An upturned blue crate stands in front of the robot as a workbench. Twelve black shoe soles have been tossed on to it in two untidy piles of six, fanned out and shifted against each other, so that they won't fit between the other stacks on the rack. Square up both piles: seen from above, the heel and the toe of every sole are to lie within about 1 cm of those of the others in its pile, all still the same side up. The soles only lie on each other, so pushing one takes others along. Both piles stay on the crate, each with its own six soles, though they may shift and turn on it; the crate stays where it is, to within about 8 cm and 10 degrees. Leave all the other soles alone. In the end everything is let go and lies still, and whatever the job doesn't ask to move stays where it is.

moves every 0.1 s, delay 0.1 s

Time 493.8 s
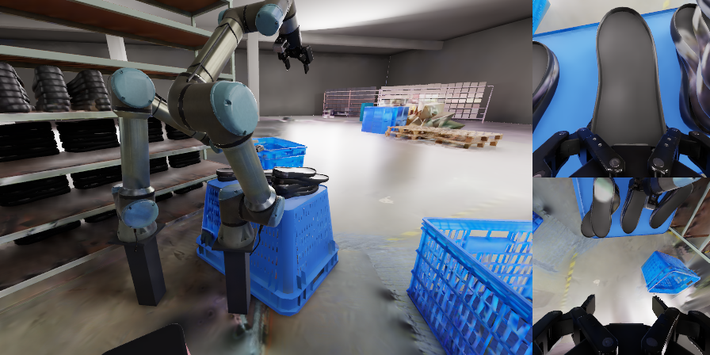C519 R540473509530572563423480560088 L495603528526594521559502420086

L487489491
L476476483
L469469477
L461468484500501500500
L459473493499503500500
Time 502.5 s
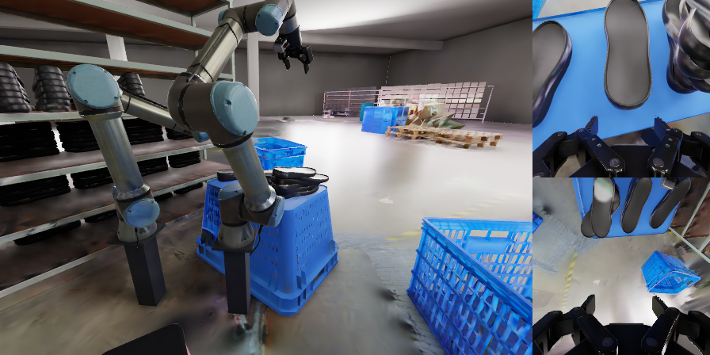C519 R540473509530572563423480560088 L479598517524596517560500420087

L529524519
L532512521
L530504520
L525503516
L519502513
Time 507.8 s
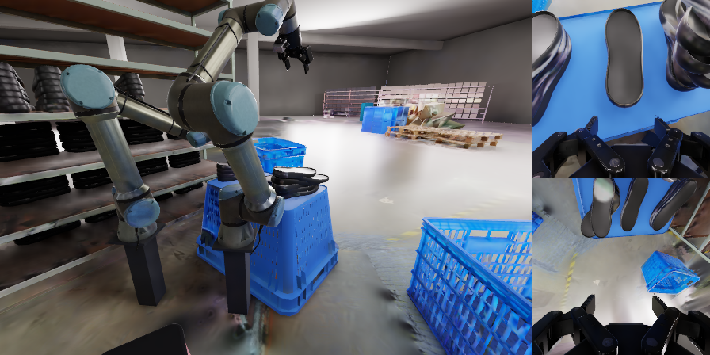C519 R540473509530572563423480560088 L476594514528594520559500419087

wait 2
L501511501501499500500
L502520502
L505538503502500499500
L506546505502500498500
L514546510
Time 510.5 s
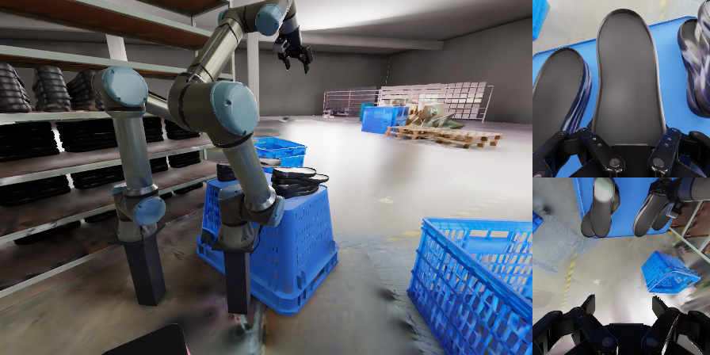C519 R540473509530572563423480560088 L478587543524596514553500415084

L477495520498503502490
L491497508
L496498504
hold
hold
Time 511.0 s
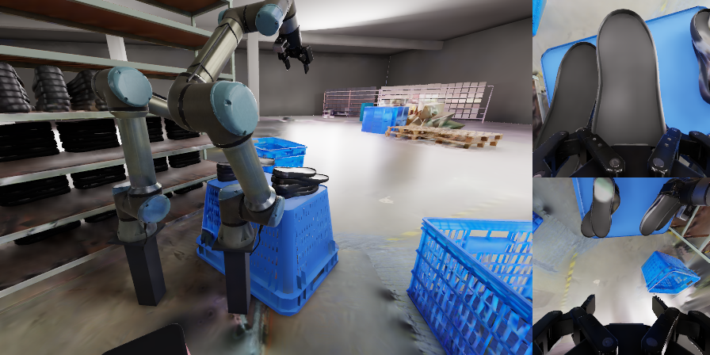C519 R540473509530572563423480560088 L473586548522597512551499414084

L494499506500501500490
L488499511501502500490
L472499523501504500490
L462500531501506500490
L454501538501506500490
L454502538502506500490
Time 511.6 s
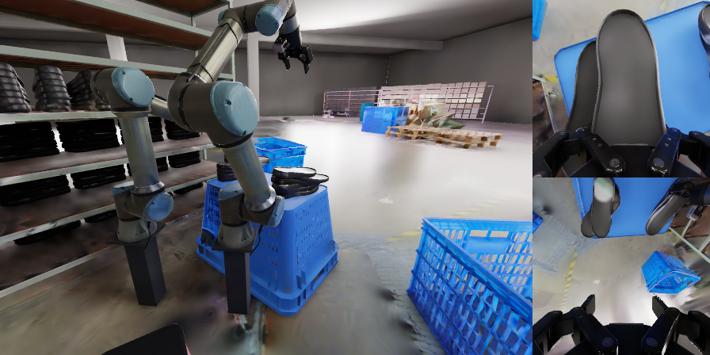C519 R540473509530572563423480560088 L460586559523597512545500411084

L465506528501505500490
L476511519501504500490
L491516508
L496519504
L500514500499500500514
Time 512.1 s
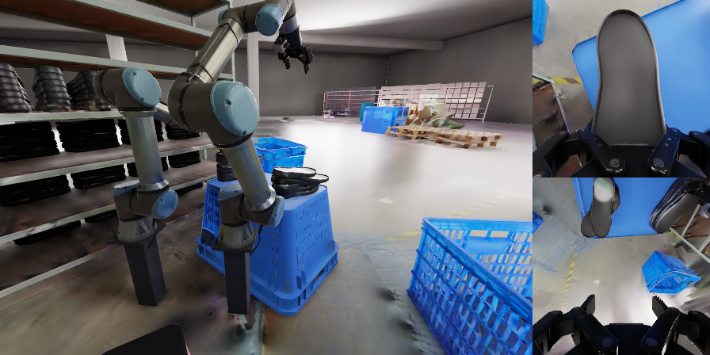C519 R540473509530572563423480560088 L450590567524596513540502408084

L500508499
L494496497
L488489495
L475476490
L468469486
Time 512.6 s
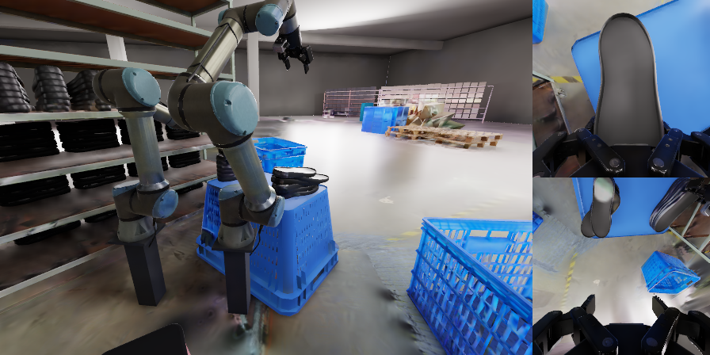C519 R540473509530572563423480560088 L446588566524596512540501408087

L471465481
L481467478500499501500
L506470471500497501500
L525473464499496501500
L543476456499496500500
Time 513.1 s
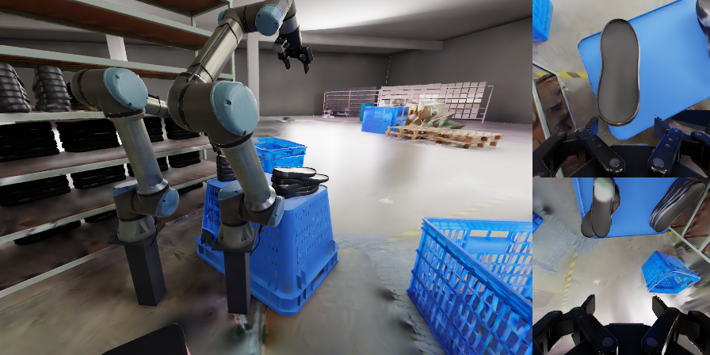C519 R540473509530572563423480560088 L443572554523596513543502410087

L546478454499495501500
L549485452499495501500
L550491451499495501500
L550500450498495501500
L551503451499495501500
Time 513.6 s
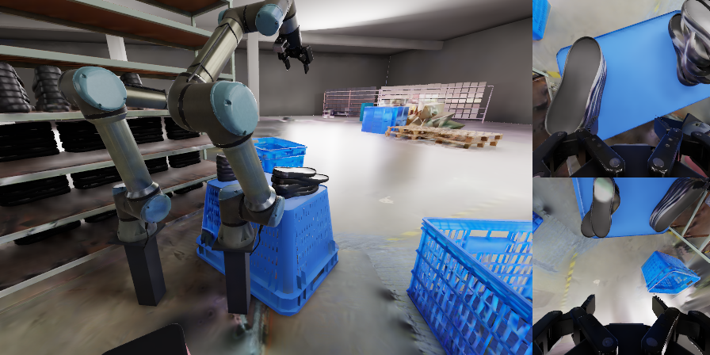C519 R540473509530572563423480560088 L467566530521597513550501414087

L551505451499495501500
L551505451499495501500
L550505451499494501500
L550506451499495502500
L551505451499495502500
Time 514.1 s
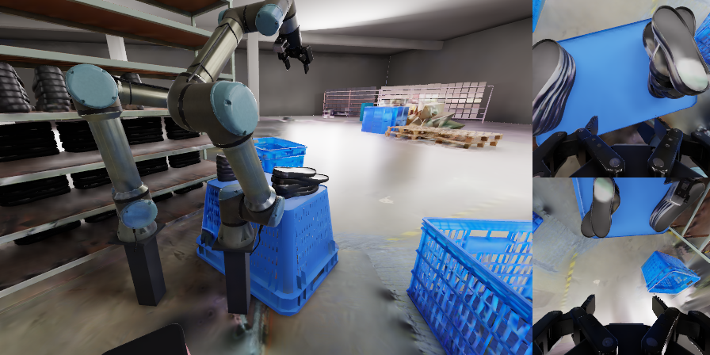C519 R540473509530572563423480560088 L488567510519597513557500418087

L551505451498495502500
L548506453498495501500
L545506455499495501500
L534505466500496501500
L524504476
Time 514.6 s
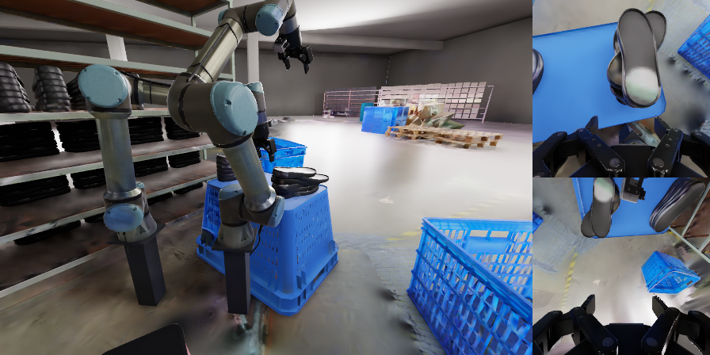C519 R540473509530572563423480560088 L510568489517598513563500422087

L510504490
L504503495
L500503500
L500502500
L500502500
L500502500
L499502500
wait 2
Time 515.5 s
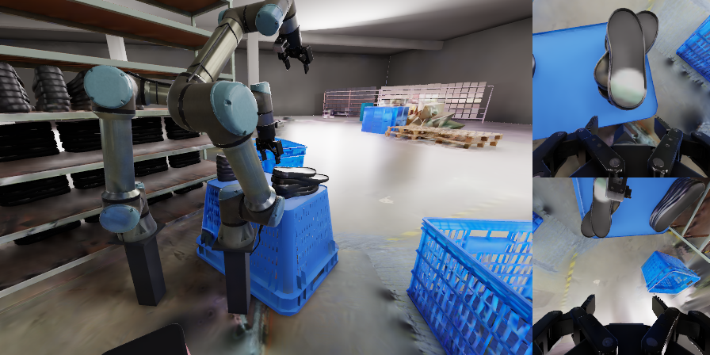C519 R540473509530572563423480560088 L512569486516598513563500423087

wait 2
L501506498502500502500
L502512497505501505500
L503527498506501505500
L503536501505502504500
L512535510503501502500
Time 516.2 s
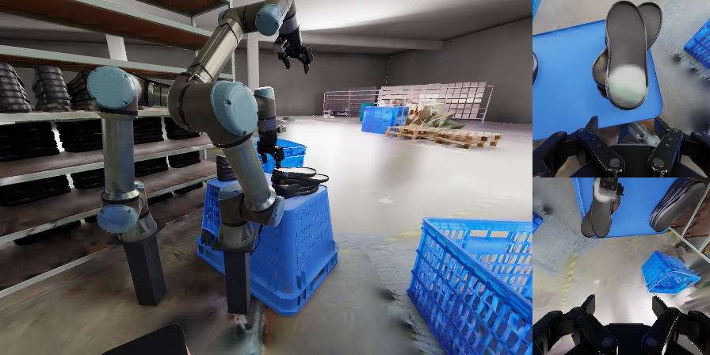C519 R540473509530572563423480560088 L513577486511598519562508422087

L521526517
L528515523
L528510523
L525506520
L521505516
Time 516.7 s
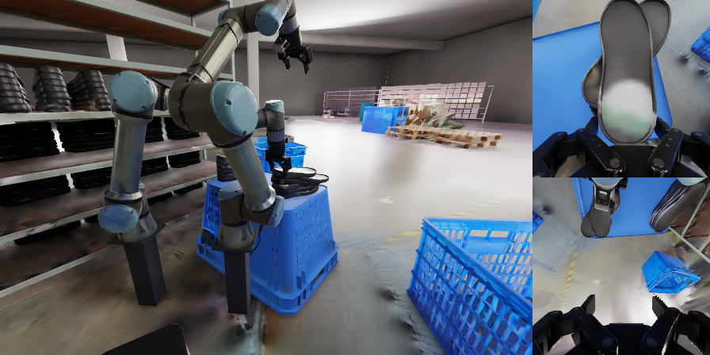C519 R540473509530572563423480560088 L523585494510597520562510422087

L517504513
L515504512
L509503508499500500481
L504501504499500500481
L500492502500501500462
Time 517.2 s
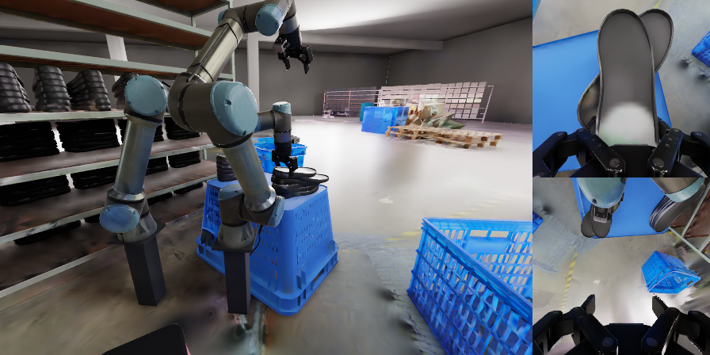C519 R540473509530572563423480560088 L529586498510598520562509422084

L500485504500502500465
L500478516499508498465
L501475527498514497465
L501483541497522495490
L502492548496525495490
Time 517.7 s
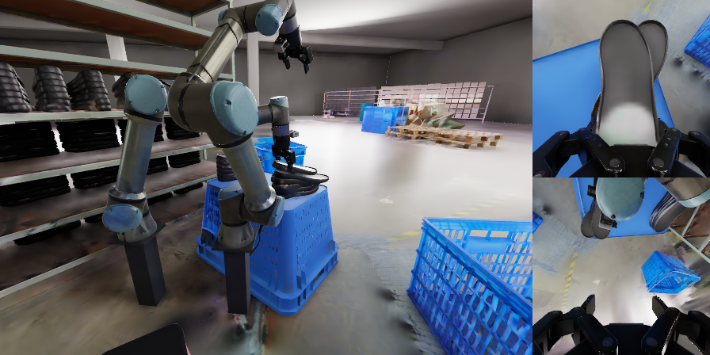C519 R540473509530572563423480560088 L529579509516598514544505411084

L501498551496526494490
L502499548497525495490
L502501535498519496490
L502501525498513498490
L501500511499506499490
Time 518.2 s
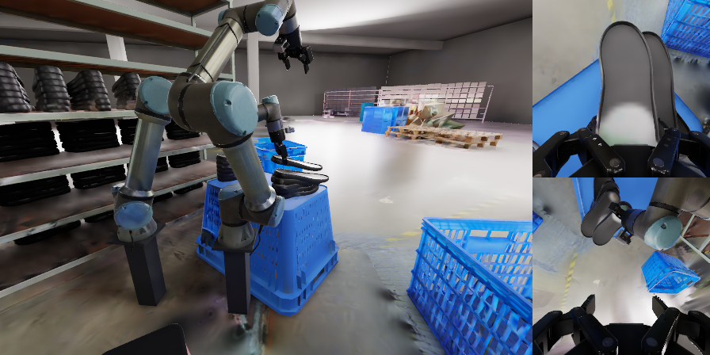C519 R540473509530572563423480560088 L529579525525597503516499401084

L500500506
hold
hold
L501498501
L501498501
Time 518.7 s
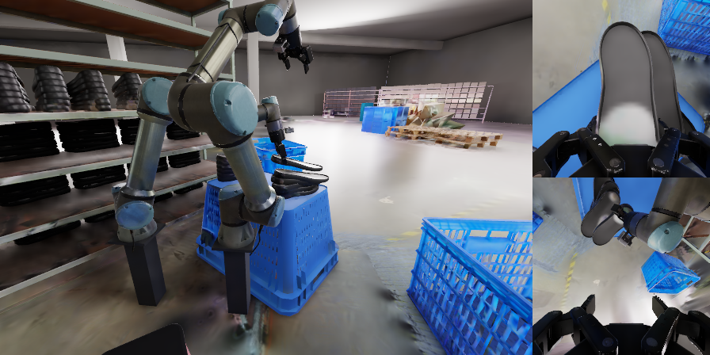C519 R540473509530572563423480560088 L530579526525597502514499401084

L501498501
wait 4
L502500492
L504500484500500499490
L508501466500500497490
L511502455501500496490
L510509459501500496490
L507515473
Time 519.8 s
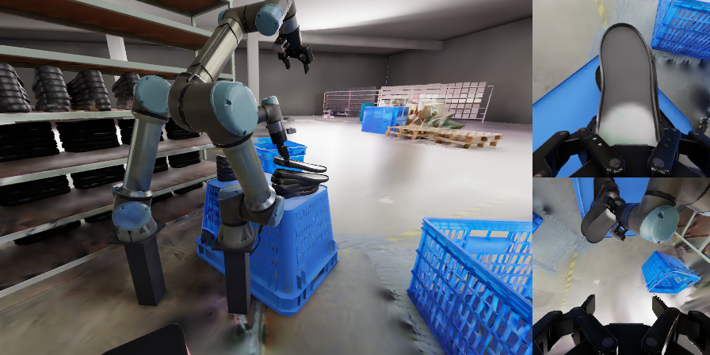C519 R540473509530572563423480560088 L533580512530595503514499401084

L502520489
L501520494
L499516499499500500514
L500509499
L492499498
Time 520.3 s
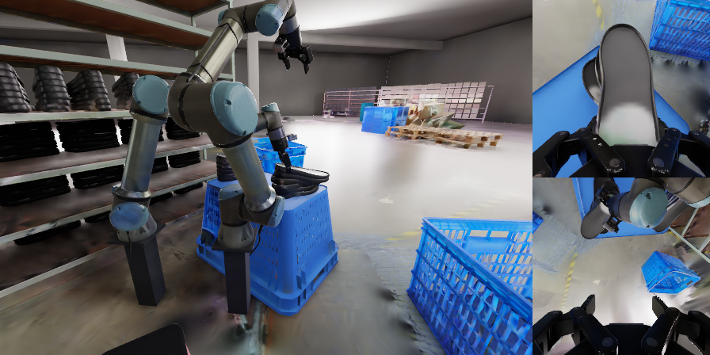C519 R540473509530572563423480560088 L534586510531595503514499401084

L484493498
L467484496
L457478495
L454469495499500505500
L459463496499500509500
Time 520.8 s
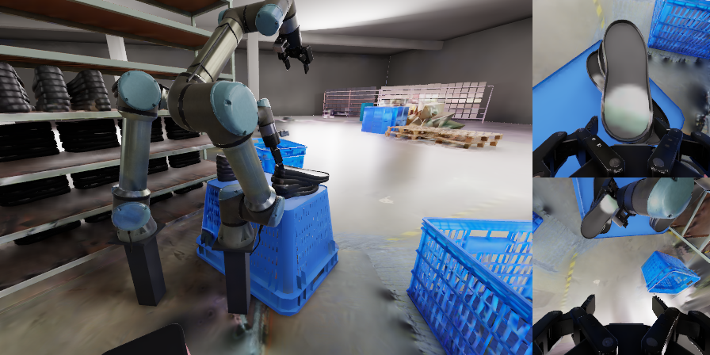C519 R540473509530572563423480560088 L520579508530595503514498401087

L473467497499500511500
L483475498499500509500
L494489499499500505500
L497498499
L499503499
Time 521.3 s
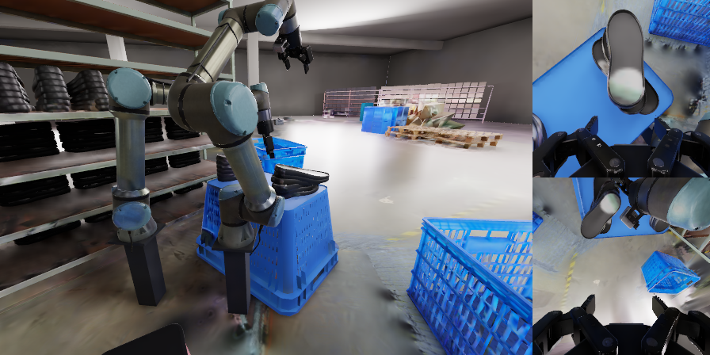C519 R540473509530572563423480560088 L512568508519598502514499401087

L499502499
L499502499
hold
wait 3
L500510499
L500520499499500499500
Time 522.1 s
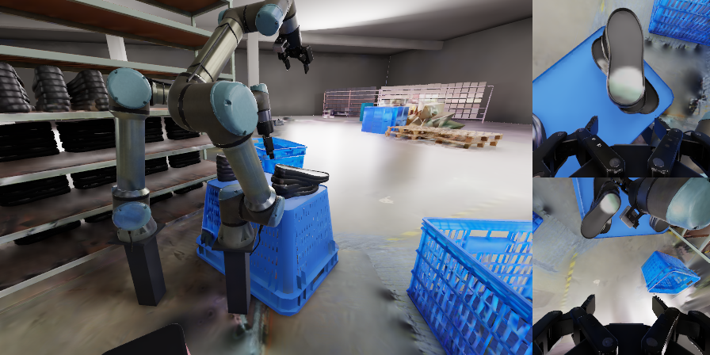C519 R540473509530572563423480560088 L512570507518598501514499401087

L501537499499499497500
L501547499498499496500
L511547500498499497500
L521540502499499498500
L533526504
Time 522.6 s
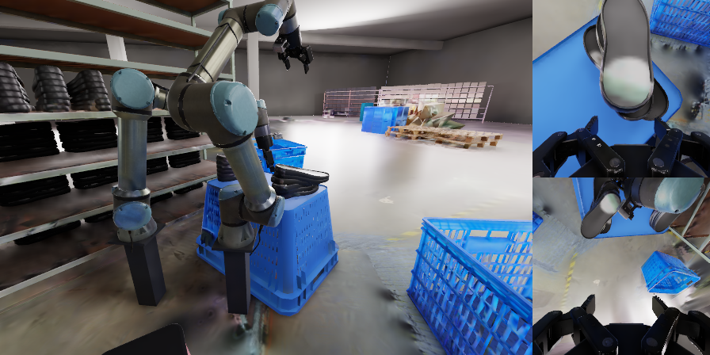C519 R540473509530572563423480560088 L516588507522597499515496401087

L538515505
L536506505
L529506504
L523504503
L521504503
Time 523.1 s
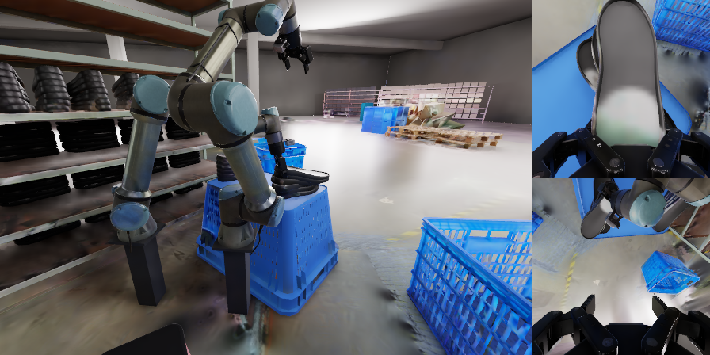C519 R540473509530572563423480560088 L530592509523597499515496401087

L512502501500500500481
L505501501500500500481
L498491501500499500462
L496482502500498500464
L482478509501492498464
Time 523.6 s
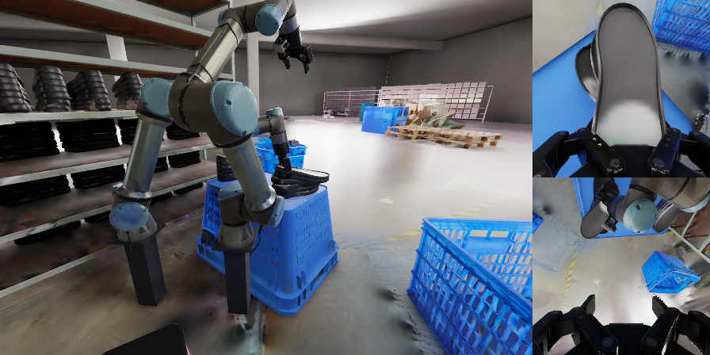C519 R540473509530572563423480560088 L532591509522597499516496401085

L470479517503487497464
L455489524504481496490
L451495527504479495490
L459500522503483496490
L472498516503488497490
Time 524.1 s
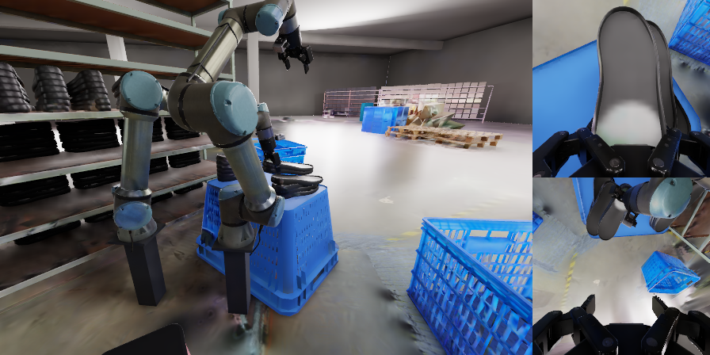C519 R540473509530572563423480560088 L513587518526596511542499409084

L488498508502495499490
L495497505501497499490
L501497501
L501497501
L500498501
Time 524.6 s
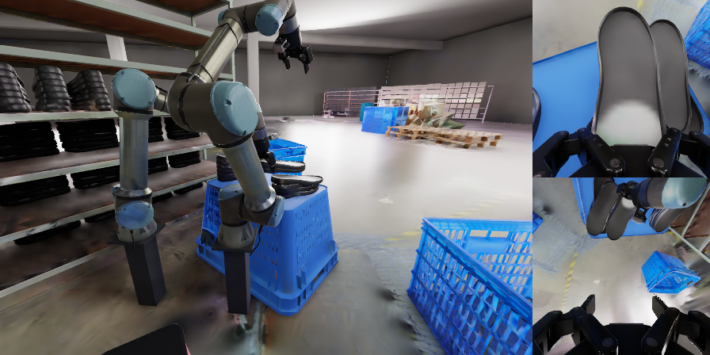C519 R540473509530572563423480560088 L511587520526596513546499411084

L500498501
L500498501
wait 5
L494501504501497499490
L487502507501494498490
L470506516502487495490
L459508521503482494490
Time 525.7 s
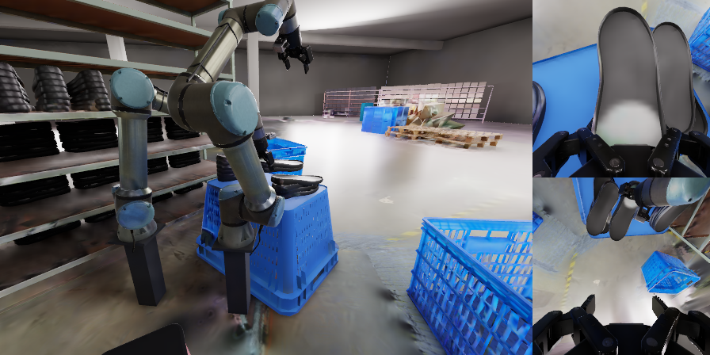C519 R540473509530572563423480560087 L507587522528595516552499414084

L454515524503479493490
L457521522503481494490
L471535515502487496490
L483543509501493498490
L496549502
